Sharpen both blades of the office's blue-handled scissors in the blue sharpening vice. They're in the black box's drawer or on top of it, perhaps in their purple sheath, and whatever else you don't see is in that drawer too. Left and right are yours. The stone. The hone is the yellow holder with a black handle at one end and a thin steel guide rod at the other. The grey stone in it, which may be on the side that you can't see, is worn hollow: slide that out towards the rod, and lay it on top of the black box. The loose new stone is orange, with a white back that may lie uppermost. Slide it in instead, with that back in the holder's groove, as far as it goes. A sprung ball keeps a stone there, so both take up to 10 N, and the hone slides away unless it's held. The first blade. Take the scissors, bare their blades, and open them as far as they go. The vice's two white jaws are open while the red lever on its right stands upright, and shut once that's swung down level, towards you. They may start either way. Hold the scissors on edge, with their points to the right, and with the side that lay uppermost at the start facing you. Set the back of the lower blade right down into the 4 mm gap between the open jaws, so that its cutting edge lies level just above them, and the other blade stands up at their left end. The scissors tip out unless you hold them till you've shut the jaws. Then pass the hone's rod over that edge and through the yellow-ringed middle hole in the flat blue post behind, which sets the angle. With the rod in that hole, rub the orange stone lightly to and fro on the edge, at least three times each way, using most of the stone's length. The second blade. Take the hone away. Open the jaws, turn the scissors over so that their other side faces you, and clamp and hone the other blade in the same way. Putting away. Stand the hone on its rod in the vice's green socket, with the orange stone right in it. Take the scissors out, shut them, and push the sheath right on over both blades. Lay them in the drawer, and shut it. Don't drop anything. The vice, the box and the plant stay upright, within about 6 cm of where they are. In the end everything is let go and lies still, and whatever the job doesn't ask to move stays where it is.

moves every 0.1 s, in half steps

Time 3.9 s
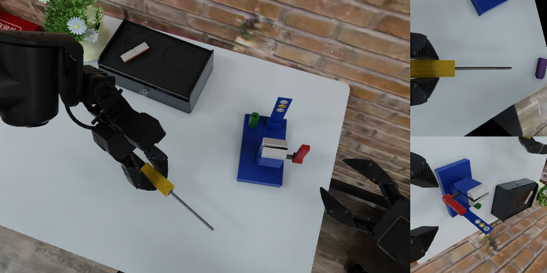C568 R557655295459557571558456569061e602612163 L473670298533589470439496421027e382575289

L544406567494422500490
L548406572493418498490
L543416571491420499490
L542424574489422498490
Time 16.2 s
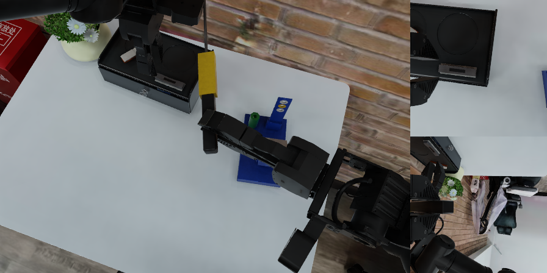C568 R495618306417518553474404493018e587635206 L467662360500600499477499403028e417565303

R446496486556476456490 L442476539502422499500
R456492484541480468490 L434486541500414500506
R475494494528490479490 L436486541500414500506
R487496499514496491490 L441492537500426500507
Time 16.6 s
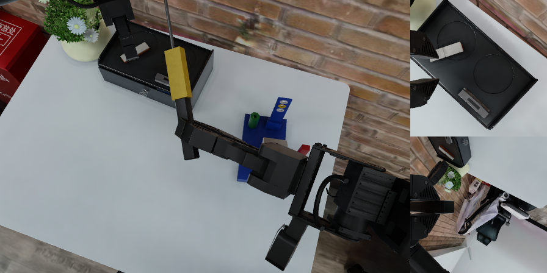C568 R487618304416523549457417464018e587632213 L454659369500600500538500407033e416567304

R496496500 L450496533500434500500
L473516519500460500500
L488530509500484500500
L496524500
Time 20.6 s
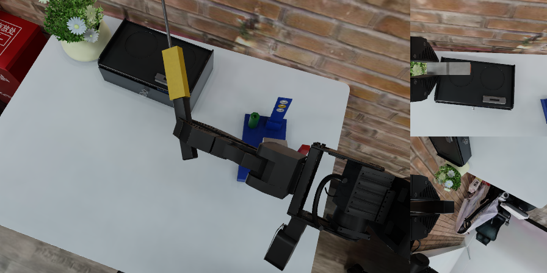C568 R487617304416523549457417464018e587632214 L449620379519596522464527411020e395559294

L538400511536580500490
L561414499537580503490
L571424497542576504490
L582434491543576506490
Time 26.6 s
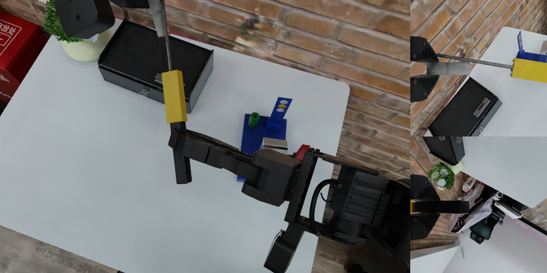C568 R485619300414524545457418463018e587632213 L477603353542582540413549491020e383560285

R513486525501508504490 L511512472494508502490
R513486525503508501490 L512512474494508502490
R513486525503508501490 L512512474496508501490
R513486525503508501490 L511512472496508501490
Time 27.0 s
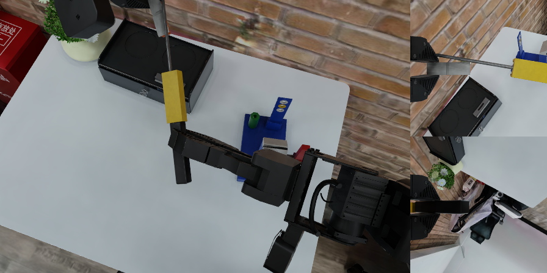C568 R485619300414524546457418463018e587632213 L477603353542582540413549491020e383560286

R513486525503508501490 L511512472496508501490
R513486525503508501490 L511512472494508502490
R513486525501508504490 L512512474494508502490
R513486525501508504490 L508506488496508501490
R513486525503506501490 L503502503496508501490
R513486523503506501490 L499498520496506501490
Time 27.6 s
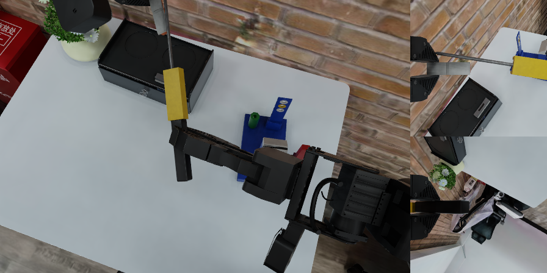C568 R486618302415523547457418463018e587632214 L477603355543582538413548493020e385559287

R511488519503506501490 L493494532
R501496504 L500482536503504501490
L514476527505508502490
L528476513507512506490
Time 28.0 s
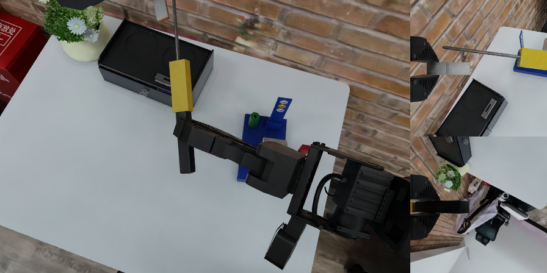C568 R487618304416523549456418463018e587631214 L479600360543583536411546499020e390556290

L534478507508514505490
L534480500508514505490
L530482500508512504490
L518488502505508502490
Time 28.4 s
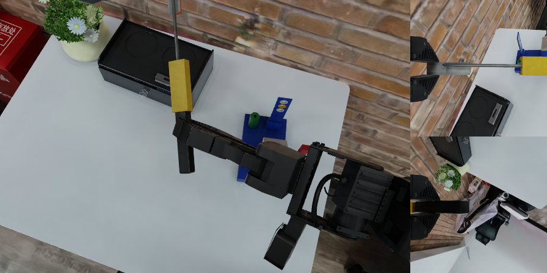C568 R487617304416523549457418463018e587632214 L485597360543582537410543510020e396553292

L505494502
hold
hold
hold
L504500492
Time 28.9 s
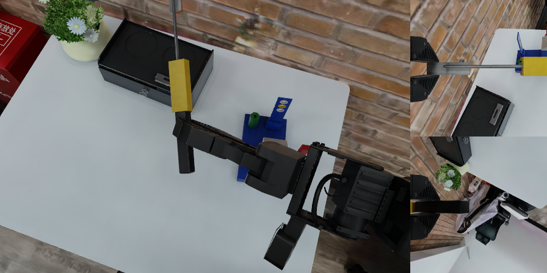C568 R487617304416522549457418463018e587632214 L485597360543582537410542510020e397553292

L507502485
L506510470
L503514461
L504518452
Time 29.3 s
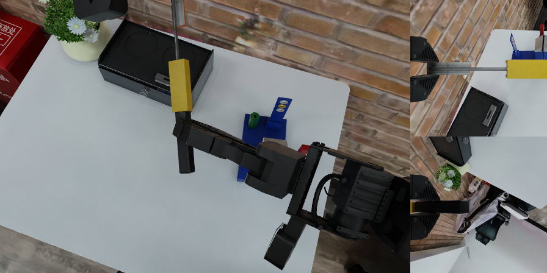C568 R487617304416522549457418463018e587632214 L487599354543582537410543510020e393554290

L503520450
L502520454
L501516461
L501508478
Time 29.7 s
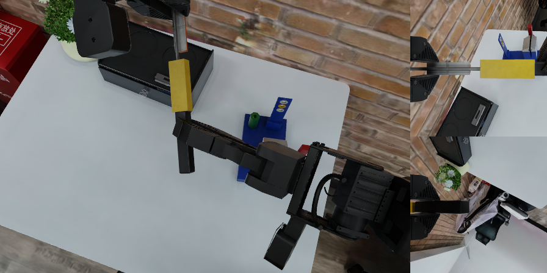C568 R487617304416522549457418463018e587632214 L487602346543582537410542510020e388556288

L500502494
hold
hold
L497500492501500497490
L496500484
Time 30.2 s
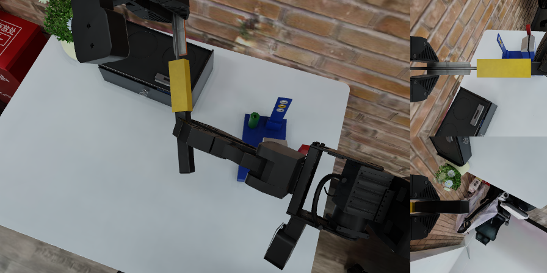C568 R487617304416522549457418463018e587632214 L487603344544582537410543511020e387556287

L499502479
L501504480
L501508478
L502510476
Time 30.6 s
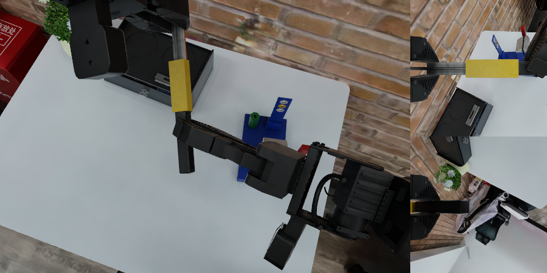C568 R487617304416523549457418463018e587632214 L487604340544582537411543511020e385558286

L503514467
L503518456
L503518456
L503516461
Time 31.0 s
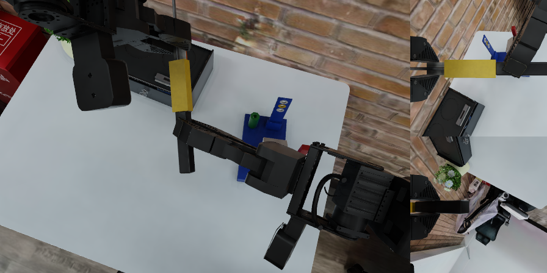C568 R487617304416523549457418463018e587632214 L488607333544582537411544511020e382559285

L501508478
L501506487
hold
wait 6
L500500500497500499514
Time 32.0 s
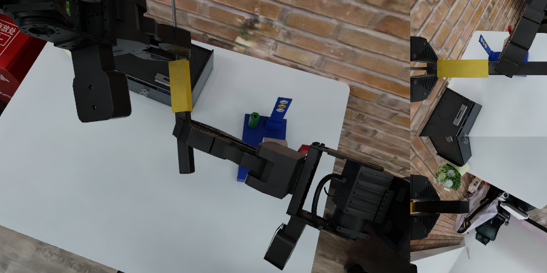C568 R487617304416523549457418463018e587632214 L488608330544582537411543511020e381560284

L500500500499500498508
L499498503500500500506
hold
hold
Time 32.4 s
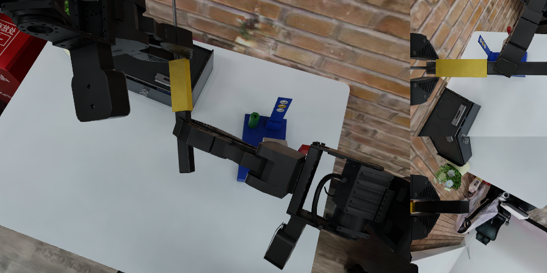C568 R487617304416522549457418463018e587632214 L488608330545582536411544511026e381560284

hold
L499494515
L499490526
L498488529503500501500
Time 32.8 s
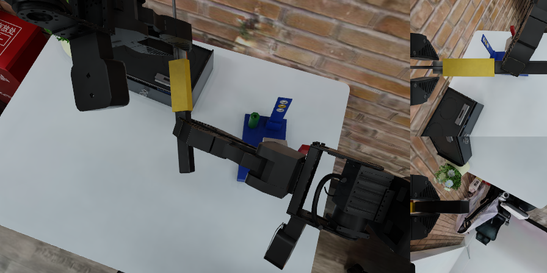C568 R487617304416522549457418463018e587632214 L487607333544582536410543511026e382559285

L500490528
L500494517501500502484
L501496508500498500484
L503498501500500500488
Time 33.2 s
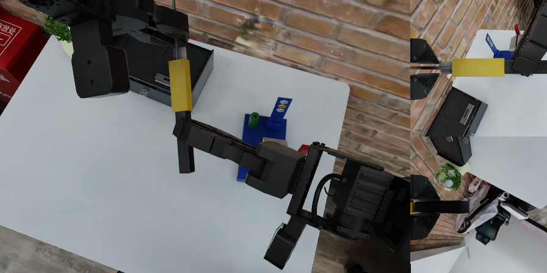C568 R487617304416522549457418463018e587632214 L487606336543582537410542511014e384558286

L500500500500500500495
hold
hold
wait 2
L501502491
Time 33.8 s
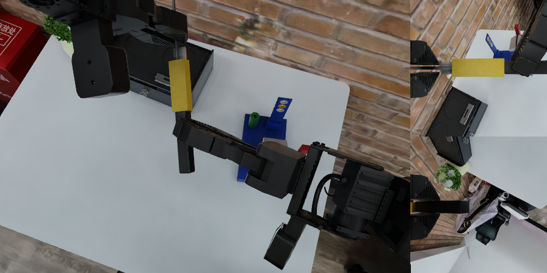C568 R487617304416522549457418463018e587632214 L487606336543582537410542511011e384558286

L502506482
L502508478
L502508476
L504510475
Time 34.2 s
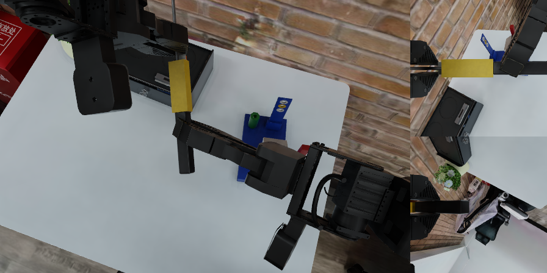C568 R487617304416523549457418463018e587632214 L488607332543582537410543511011e382559285

L502510478
L501506487
L500502496
L500500496
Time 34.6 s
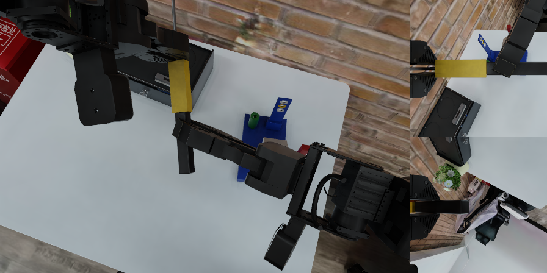C568 R487617304416523549457418463018e587632214 L488608330543582537410543511011e382560284

L500500496
L500502496
L500502496
L500502496
L500502496
L500502496
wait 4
L501502497500500500517
L501502497500500500517
L501500497500502500513
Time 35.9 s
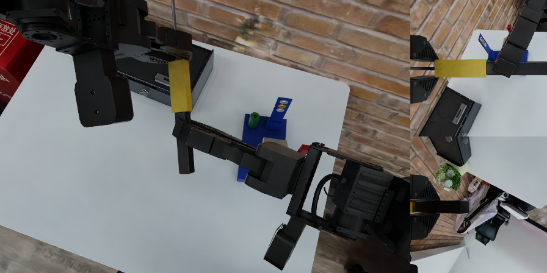C568 R487617304416523549457418463018e587632214 L488608330543582538410542510022e381560284

L501502497500502500506
hold
hold
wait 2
L494484489
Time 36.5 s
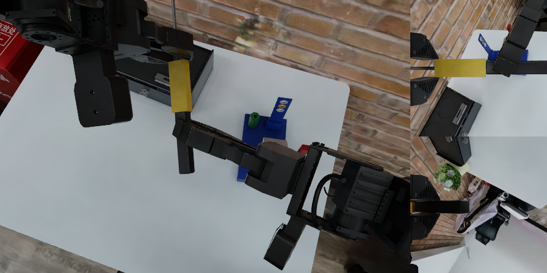C568 R487617303415522548457418463018e587632214 L487608330543582538410542511027e381560284

L485468482
R503502503 L461452476492488496500
R506504504 L440446475486474492500
R508500504487502505490 L429482498476446486500
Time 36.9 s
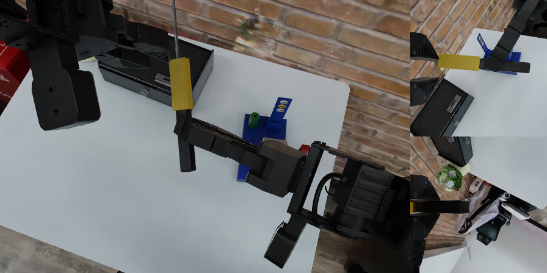C568 R488617305416522549457417465018e587631214 L478601324541584535411546494028e375564279

R514498508474504512490 L426524512465426481500
R527498522454512519490 L422546514461420480505
R539496530438516527490 L423546511461420480505
R545494537427520533490 L422546509464418483506
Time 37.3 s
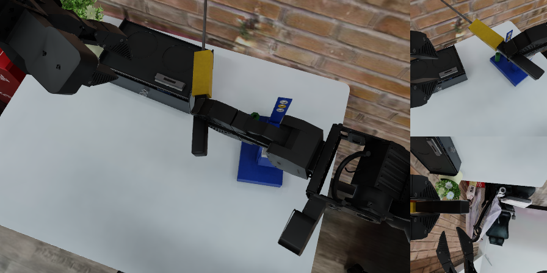C568 R495615311417527549472404504018e588630214 L463610326533589532440546435032e368575273

R551494541421524535490 L423546511465418485500
R549492540419526536490 L439554514468422484500
R551488541421526535490 L453560522472422487500
R549480540423528535490 L474564522478436491500
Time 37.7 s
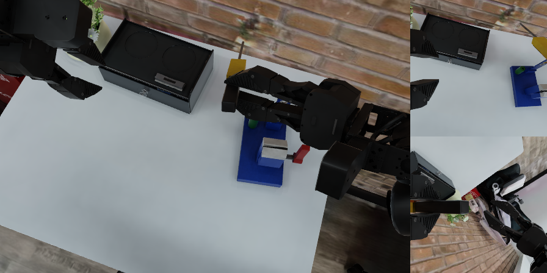C568 R506615320419534548500418558018e589629215 L452621328527592528486533407035e367577272

R547476540425530534490 L490558529483448494500
R544474539430530534490 L496552529485454495505
R545474541431532534490 L497546533488456496505
R542474540436530530490 L498546530490458495500
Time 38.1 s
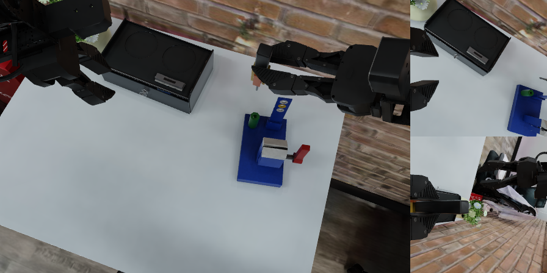C568 R517613329421541546535467588018e587625223 L453633332522594526519522404038e372572279

R537472537442528528490 L498548530490460497500
R522492526464520518490 L498552530488458496500
R510510516486510507490 L499558532486454497500
R500514504495502504490 L500576540485442495500e527496526
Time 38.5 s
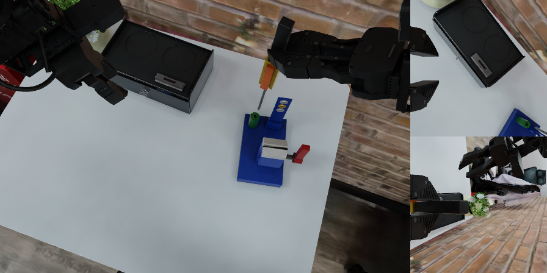C568 R524613334423545546551499586018e585620231 L454644337518595524548513413039e378573285

R496504500 L501592542483432495500e529502526
R493496498 L491598544483428500506
R493496498 L496600542484430497506
R493496498 L496576529489450498505
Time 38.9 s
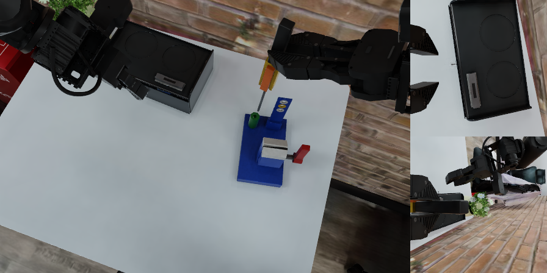C568 R524614335423544546551500586018e585621231 L457662346512597521585501447043e383575290

R493496498 L494552517492468501500
R493496498 L496522512498486501500
R496498500 L494508507
L495500504
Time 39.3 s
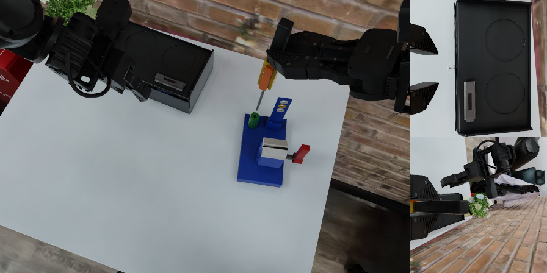C568 R523613334423544546551500586018e585621231 L457669348509598519591500459045e385577292

L497500503
L497500503
L498500505
L498498505
L496498506
L496498506
L498498505
L498498505
L496498506
L496498506
R500512500 L500514511
R499524498 L502532518
R501534497497500499490 L504556522
R503534497 L502570523
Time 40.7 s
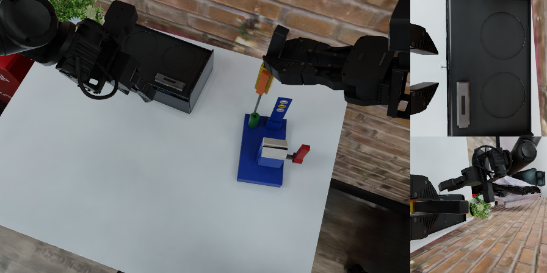C568 R522617334422544545550500587018e584623229 L459677351510598520591499459045e388579294

R504530499 L499562515499498503493
R504528500 L496546512499498503493
R504538500 L497522510500500500460
R504554500 L494506507500500500460
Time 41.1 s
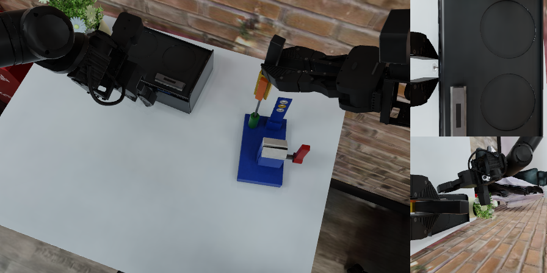C568 R523622334422544545550499587018e584625227 L459685352509598519591499459029e392581297

R504554499 L496500506501500502472
R504546499 L496500506501500502482
R504526499 L496498506500500500482
R504512499 L495498504500500500482
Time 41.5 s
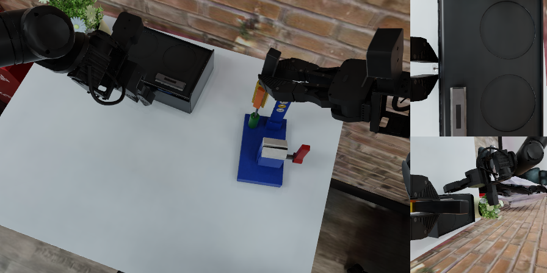C568 R523630334422544545550500586018e583628224 L459685352509598519591500459019e392581297

R504504499 L495500504
R504504499 L496500506
R502502499 L496498506
R502502499 L495498504
L495500504
L496500506
L496498506
L495498504
L495500504
L496500506
L496498506
R502502499499498498523 L492502490
R500502500499498498523 L487504477
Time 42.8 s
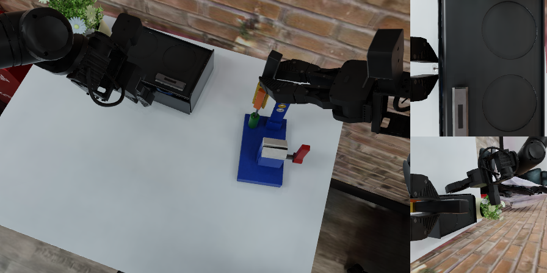C568 R523631334422545544550500587026e584628224 L458685351509598519591499460019e390582295

R499498503502500499520 L479502454
R499496503503500501508 L472502440
R513488495 L469502435
R529478485 L468502435
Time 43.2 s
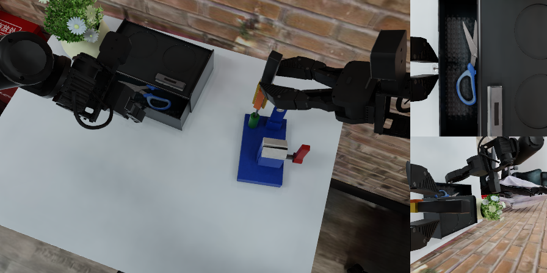C568 R525630332422545544549500587039e585627223 L453685339509598519592500460019e381583289

R542482457502494493500 L468502435
R547494430503486486500 L468502435
R531522410505476479500 L474500448
R510548398505470473500 L480500463
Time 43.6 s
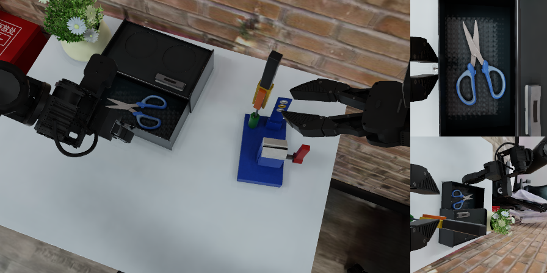C568 R532632317423554534537493593039e594624213 L448685327509598519591500460019e372586280

R498564390504466471500 L489500483
R497564388504464471500 L494500496
R498564390501464474500
R496562391500462477500
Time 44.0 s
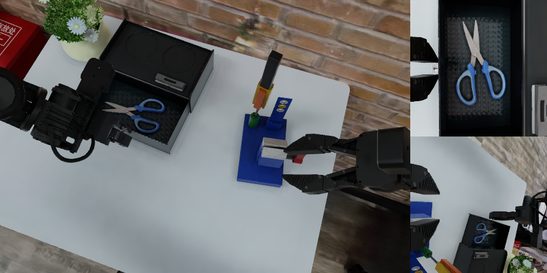C568 R532645294429568516509487599039e601620201 L447685326509598519591499460019e371587279

R498562390498460477500
R498562390498458477500
R496562391496458478500
R495560389497458480500
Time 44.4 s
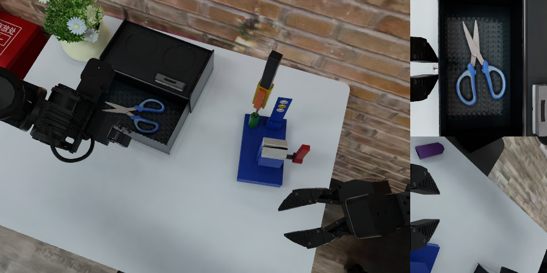C568 R533658271440580494477490597039e604616193 L447685325509598519591500459019e371587279

R495558389496458484500
R497560388495458487500
R496558397494460489505e511480479
R496552401495462491505e510480486
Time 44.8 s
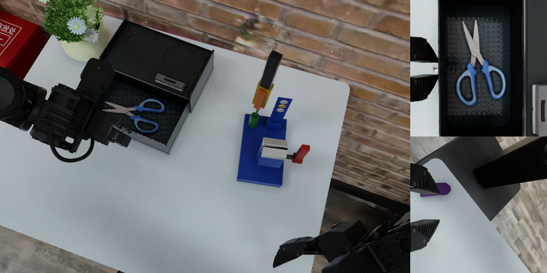C568 R533669251452584477452497588040e606614188 L447685326509598519591500459019e371587279

R498536430497472492500
R495522453499482496500
R494510479500492500500
R495502493
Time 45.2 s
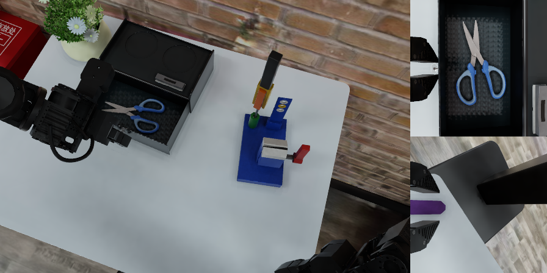C568 R533675241459586469441500580043e606612186 L447685326509598519591500459019e371587279

R496500500
R496500500
R496498500
R496498500
R496498501
R496498501
R496498501
R494498502
R494498502
R496500501
hold
R496518501 L500500500500500500518
R496538501 L500500500500500500518
R493556498499502503500 L500478500500500500515
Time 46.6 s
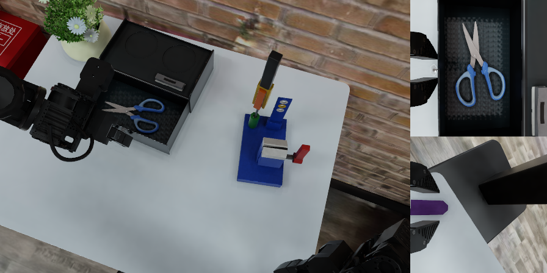C568 R533680241459586470441500580043e606614186 L446684326508598519591500460031e371586279

R493564498 L503456497500500500507
R492548496e496508506 L508424505500512500500
R493530498e500500506 L510404509499522503500
R498512501502500499460 L512420534501546508500
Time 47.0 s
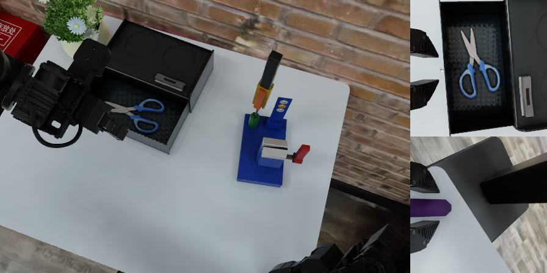C568 R533688240458586469441500581039e605616187 L447670326508598516585502448036e372583280

R498504501502500499460 L516446543498570511500
R496502501500500500466 L511466541496566512505
R497500503501500502474 L511474534497554510505
R497500503501500502474 L510488522495548508505
